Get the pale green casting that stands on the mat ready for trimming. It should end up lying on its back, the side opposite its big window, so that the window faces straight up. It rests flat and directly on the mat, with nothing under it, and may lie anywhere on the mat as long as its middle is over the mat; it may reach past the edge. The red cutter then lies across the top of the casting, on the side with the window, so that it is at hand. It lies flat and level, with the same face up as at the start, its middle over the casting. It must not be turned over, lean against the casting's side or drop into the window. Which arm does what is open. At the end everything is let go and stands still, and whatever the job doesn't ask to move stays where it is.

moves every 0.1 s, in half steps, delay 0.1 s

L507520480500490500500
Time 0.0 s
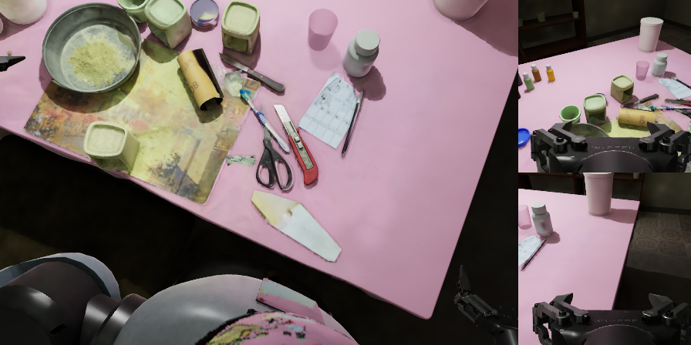C577 R605709255514558580599499484103e542661120 L403671347566558547558501419104e369646222

L515540459500480500500
L522548447498480500500e530506406
L529542451500482500500e533496409
L526548446498482500500
L526548448498480500500
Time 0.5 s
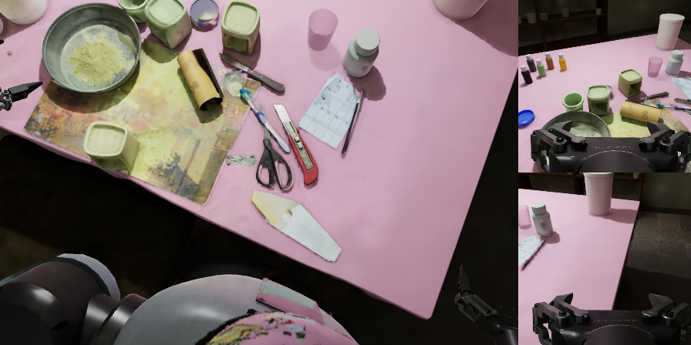C577 R605709255514558580599499484103e542661120 L405681337557558558571501430104e376648205

L527544450500480500500
L529544450500480500500e554494418
L525544452500480500500e551482423
L526546448498482500500
L526546448498480499500
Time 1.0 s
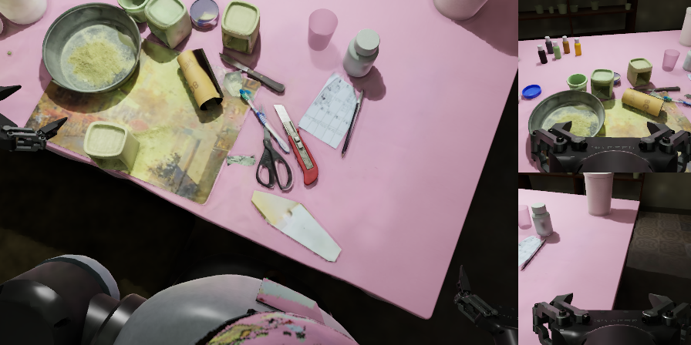C577 R605709255514558580599499484103e542661120 L409691326545558568583501444104e389650185

L525542452500480500500
L525542452500480500500e561466437
L527544450500480498500e557448440
L524546449498482499500
L523546451500480500500
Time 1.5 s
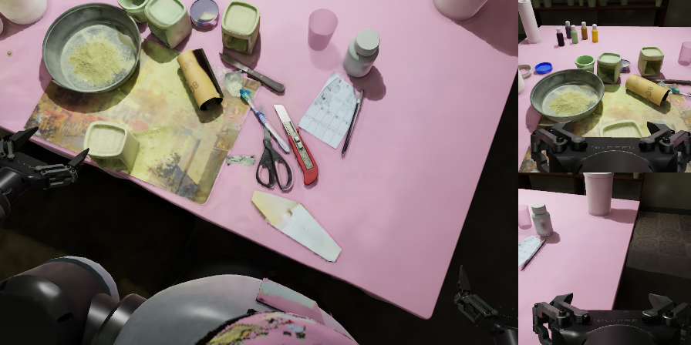C577 R605709255514558580599499484103e542661120 L414705312530559575593500463104e407644168

L523544453500478500500e556452459
L524540455500480498500e526430471
L517526469498490499500
L512522474498492499500
L511520477500490500500e493454496
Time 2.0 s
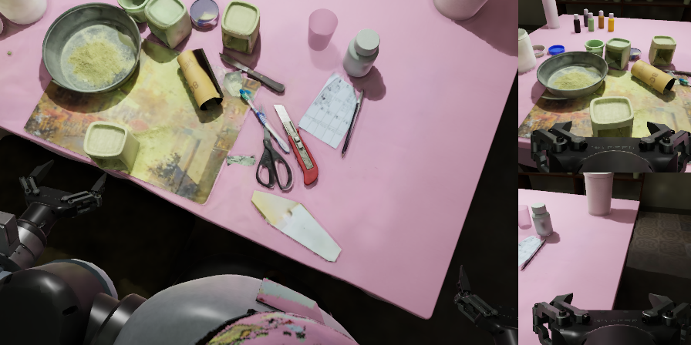C577 R605709255514558580599499484103e542661120 L418714303518559579598500478104e418635160

L510522475500490498500e487452499
L511520479498494499500
L506516484498494500500
L505510488e477468508
L506508490500496500500e460460514
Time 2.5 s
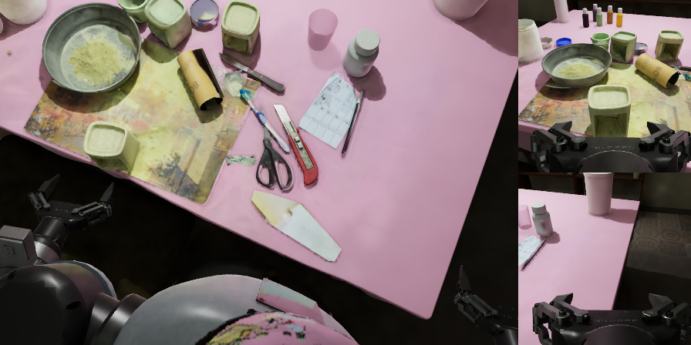C577 R605709255514558580599499484103e542661120 L420718298512559580599500485104e418628159

L507512488500496498500
L505510488
L501510489500496500500e467472517
L502508491e452464524
L506506492
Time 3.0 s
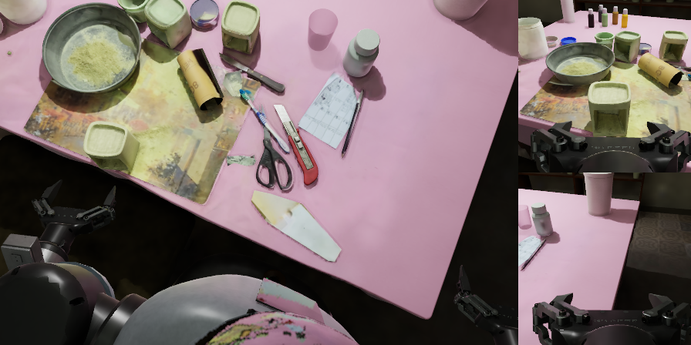C577 R605709255514558580599499484103e542661120 L421720296509559581599500489104e411622162

L501502498
hold
hold
L503510528486498501500
L506518556474498502500
L516500562482502502500e415544563
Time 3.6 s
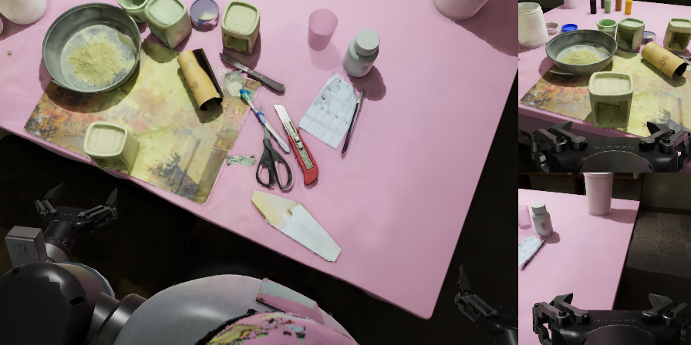C577 R605709255514558580599499484103e542661120 L420724298508566575600499491104e404622166

L513510559488502503500e422550567
L510530555486502501500
L506522550492500500500
L501522539
L501528531e465526548
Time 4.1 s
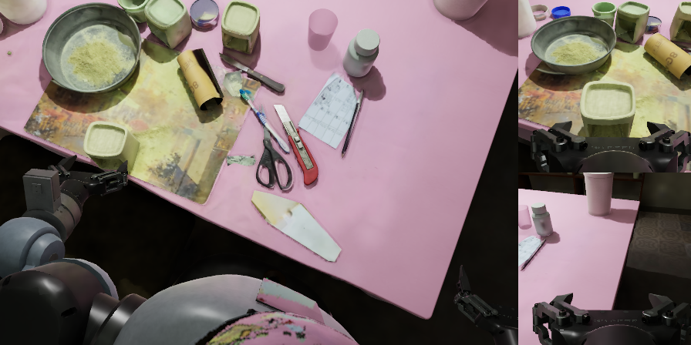C577 R605709255514558580599499484103e542661120 L423728311507574567599499490104e388637181

L500530527e463516550
L499526521
L499516513
L500512510
L500512510e480500528
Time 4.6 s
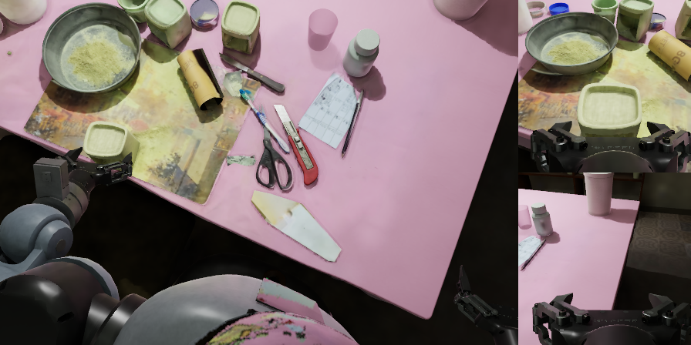C577 R605709255514558580599499484103e542661120 L423734316507574567600499490104e383642189

L500512510e477496531
L500512506
L500512506
L500508510
L500508510
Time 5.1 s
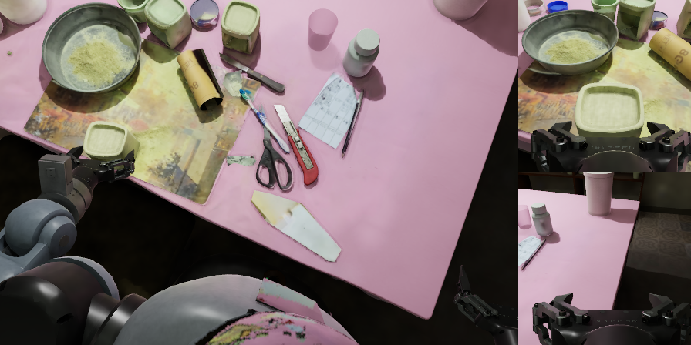C577 R605709255514558580599499484103e542661120 L424736318507574567600499490104e380643194

L500508506e486498520
L499504502498500500460e487494516
L500502498499500502460
L500500498499500502460
L500500500500500500460
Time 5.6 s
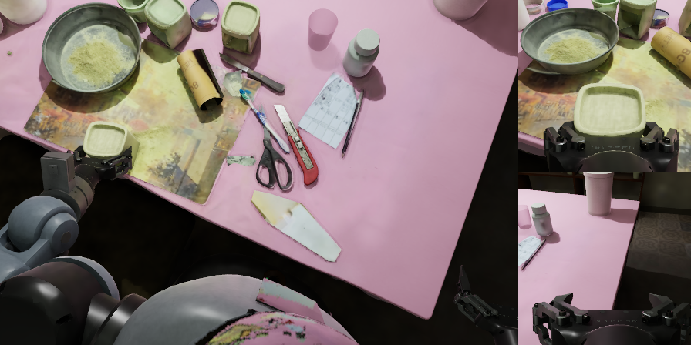C577 R605709255514558580599499484103e542661120 L424737319507575566600500490085e378643196

L500500502500500500460
L500500502500500500460
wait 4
L508482500500504500490
L515464500500510502490
L533458502502518501490
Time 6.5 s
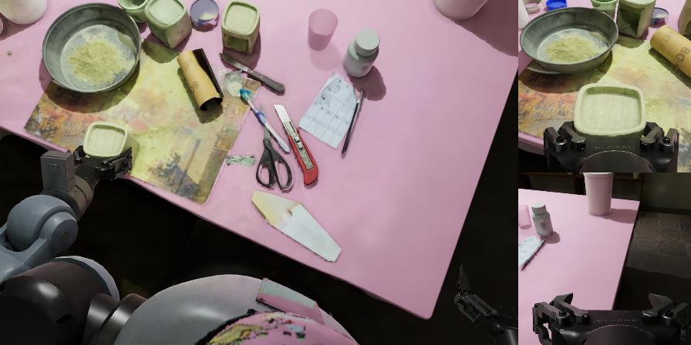C577 R605709255514558580599499484103e542661120 L424736319507575565599500489085e378642197

L549464504503524503490
L558474502503530503490e469462543
L563476503503532503490e466460552
L562478501503532505490
L564476500503534505490
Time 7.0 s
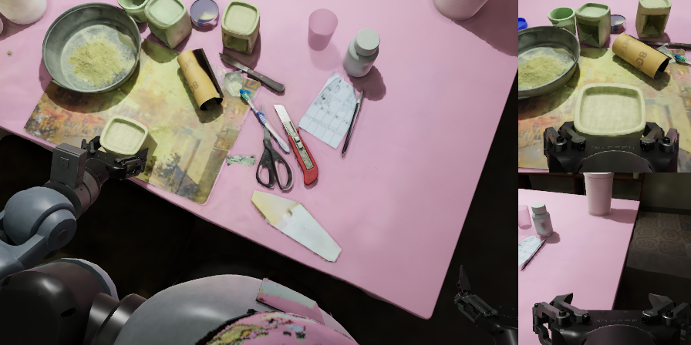C577 R605709255514558580599499484103e542661120 L436730319520575563594504466085e372634205

L564478500503534503490
L562478501503532503490
L537486501515548527490e473452575
L515492502527568549490e474428587
L505498497531578558490
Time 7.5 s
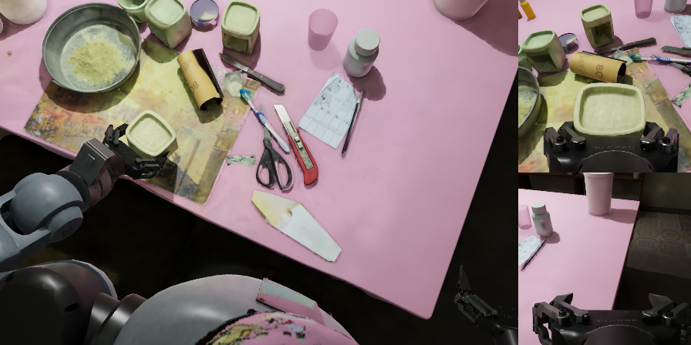C577 R605709255514558580599499484103e542661120 L448726319531575559578516439085e366628218

L503498497534580564490
L503500495534582564490
L505500495533582564490e500468541
L501502496533582564490e501478529
L500498500534582564490
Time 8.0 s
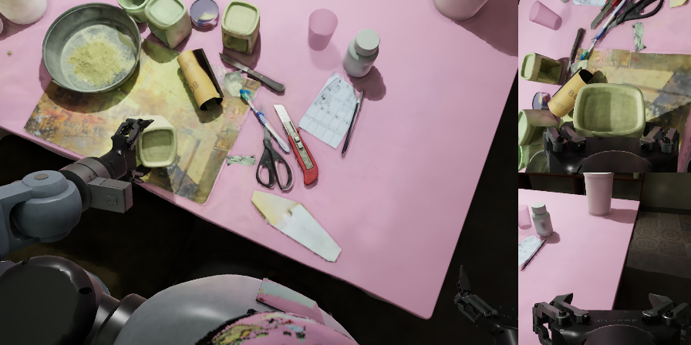C577 R605709255514558580599499484103e542661120 L448725319531575559485565426085e364612237

L501500498534582564490
L501500498534582564490e502486524
L503500497534580564490e501500504
L500498502536578563490
L504498499532576560490
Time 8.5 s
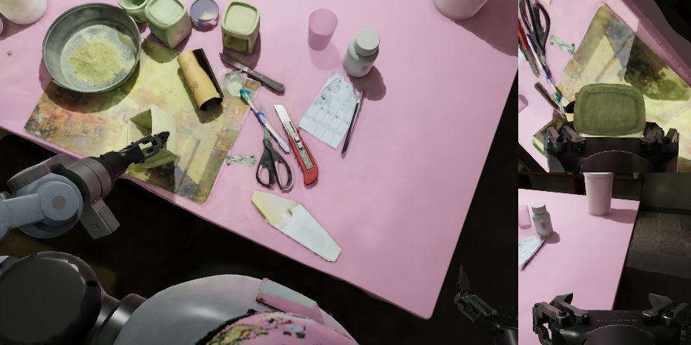C577 R605709255514558580599499484103e542661120 L448725320532574559412546490085e364608243

L502498500531572556490e499502496
L525510502520552532490e498520515
L546528501509534512490
L556534502506534507490
L548530502505530505490e504532549
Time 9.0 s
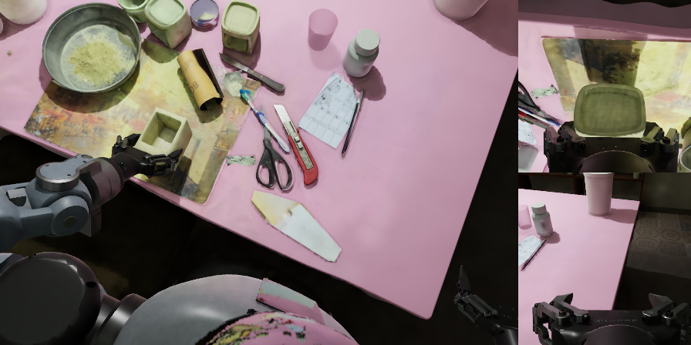C577 R605709255514558580599499484103e542661120 L455728320538574556411512544085e365612250

L529520501505518503490e500528518
L524516504504514501490
L526518504503516503490
L523518502503514503490
L515512502502510501490e503518514
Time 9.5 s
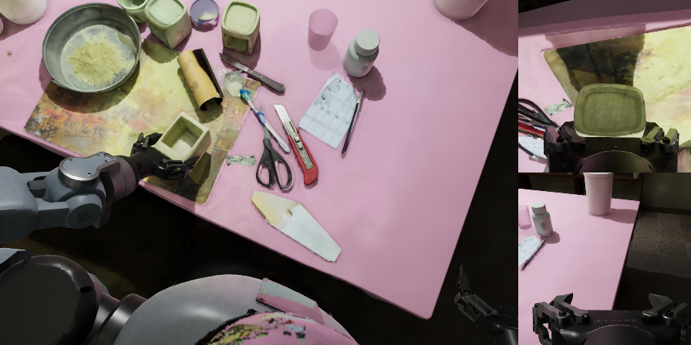C577 R605709255514558580599499484103e542661120 L463734320544574551419508558085e366617259

L509512504e501516504
L508510506
L506508507502502500490
L505508505
L505508503502502500490
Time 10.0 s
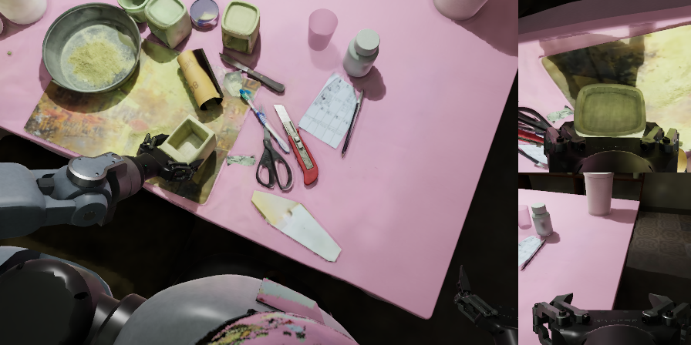C577 R605709255514558580599499484103e542661120 L465738320546574549422507562085e367620263

L505508503e503506512
L502508501502502500490
L503500505
hold
hold
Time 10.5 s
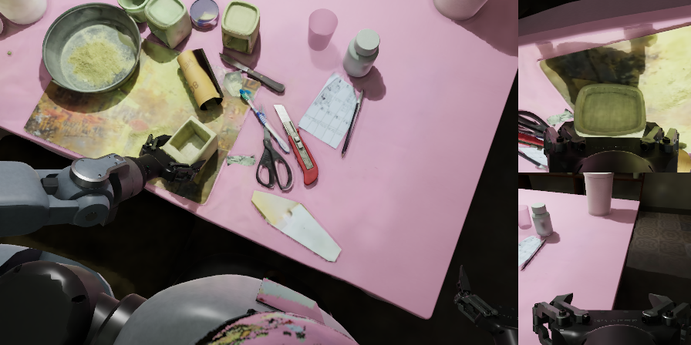C577 R605709255514558580599499484103e543661120 L466740320547574549423507563085e367621266

hold
R475506516496494499494 L500500502500500500519
R451510533492488500494 L500500502500500500519
R439506544494486500495 L500500500500500500517
R439506546493486498492e567500504 L494482493500500502506
R437508545491486498493e582500506 L488462486
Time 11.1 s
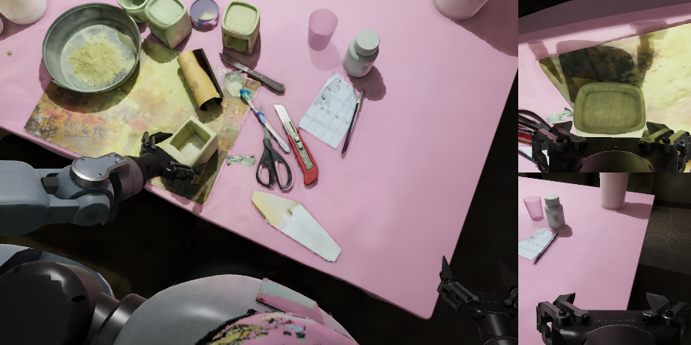C577 R597712260509563577599497490097e550663121 L466739320547573549423506564103e367620264

R436508543491484498495 L490452484
R437508545492486500492 L489450482
R439508544492486500493 L487450483e491494397
R436506543492484500495 L489452482e498494402
R438510540491484498492e682446570 L488448484
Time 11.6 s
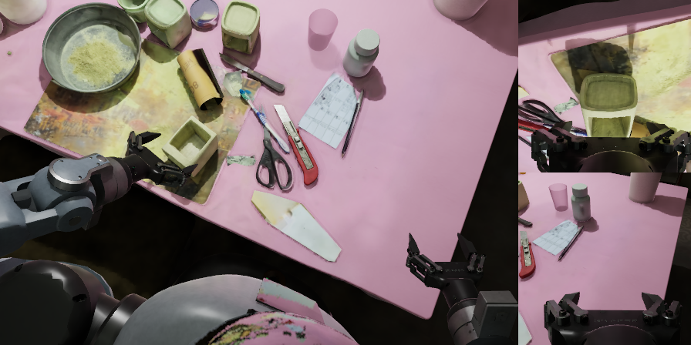C577 R582715271501569572600497502086e576662127 L462727316546574549423506564103e364619240

R438512540491484496493e663460593 L483444482
R439512538491484496495 L479446481
R442508541491484498492 L470454487e521490402
R443510543491486498493e600488629 L461460493e525498403
R449510544493486496495e585490633 L457460500
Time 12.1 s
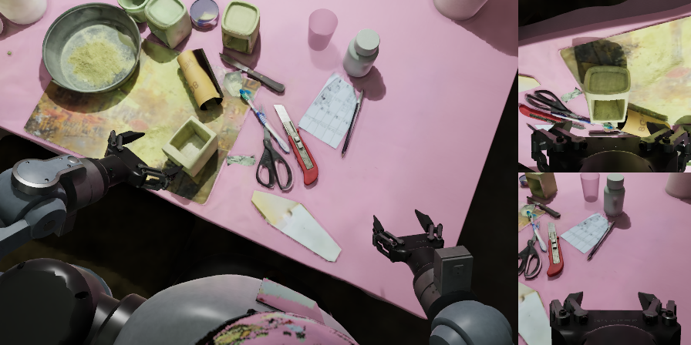C577 R565718281492575565599497515076e611655151 L456715312547574549423507564103e367615217

R448508546493484496492 L449468509
R448508546493486496493 L439478511e521500445
R448506548493486498495 L430484516e520512450
R448508546493486498492e529490633 L458490513
R450508548493486496493e519486633 L483498506
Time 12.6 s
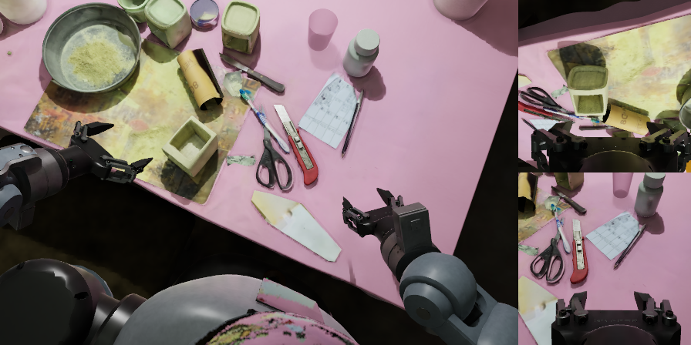C577 R552721290486580558597498526067e625655181 L445708314547573549424507564103e372614203

R453508545493488496495
R473504532495492497500 Le505524486
R477506522496494499493e500488558 Le505526486
R476506520496494499493e500486558
R477504522498494499495
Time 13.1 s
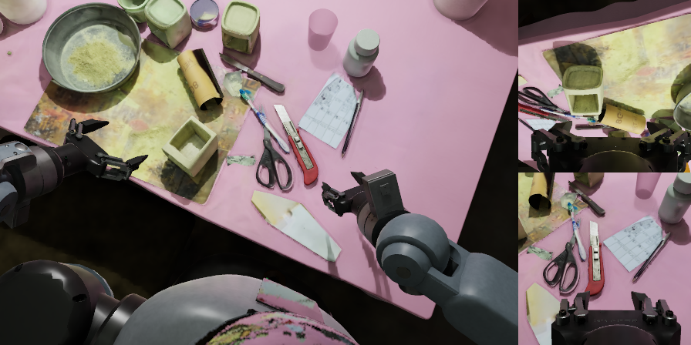C577 R540723299482584551593499536057e627653206 L443707315547573549423506564103e373617200

R484504518498496499500
R487506514
R489504513498498499500e502472541
R490504509e504462542
R495500512500496498500
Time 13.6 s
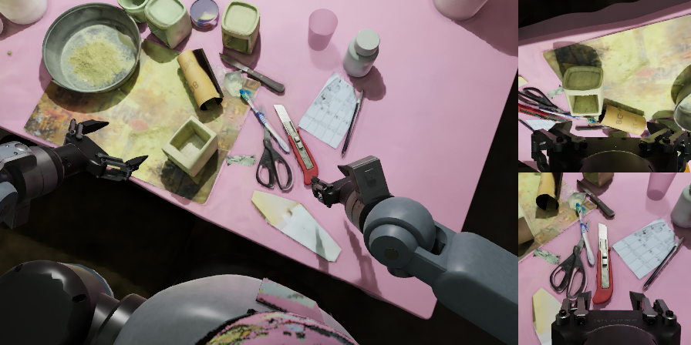C577 R535725301480585548592500538054e626651216 L442707315546574549423506564103e373617200

R494504508
R492502508e500472531
R491502506498498500500e501462537
R498500507
R503500503
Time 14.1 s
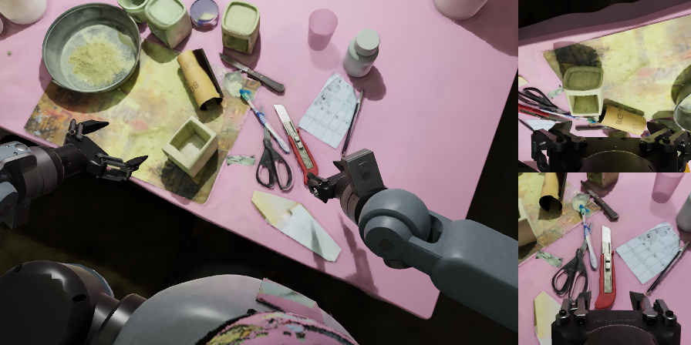C577 R533725304480586547591499541054e626645223 L442707315546574549423506564103e373618200

hold
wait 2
R492528510511500503500
R485554522523500509500
R489558507515500509500
R493556512512500507500e494518501
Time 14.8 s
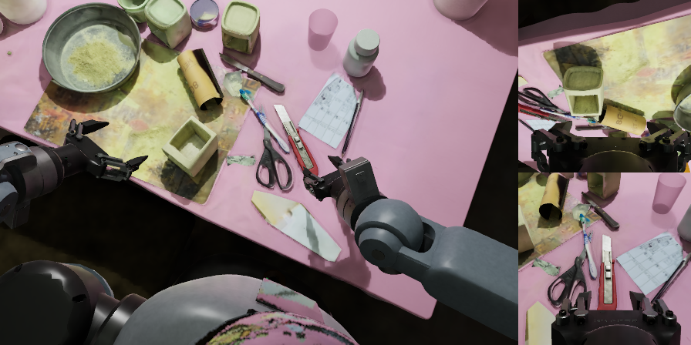C577 R531730307476580556591499541054e625648222 L442707315546574549423506564103e373618200

R488552526514500507500e488524509
R491550515509500504500
R492538516
R490534519
R493528520502500501500
